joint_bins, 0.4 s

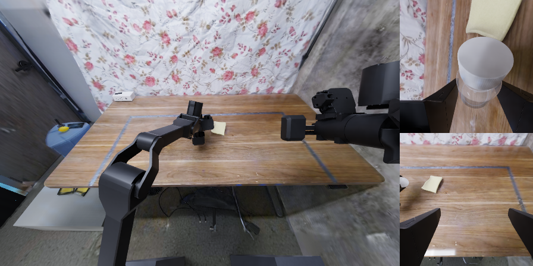R joints -1 69 73 -44 1 -1, 351 -261 279, 76 -3 -65, -2 -100 2, 86. L joints -22 133 101 -8 -4 70, 584 36 76, 73 -22 -64, -67 -10 -73, 41. Camera 83 40 541, 69 0 -72, -2 -100 -1

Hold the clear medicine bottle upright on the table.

128 128 128 128 128 128 255 133 126 118 138 142 76 65
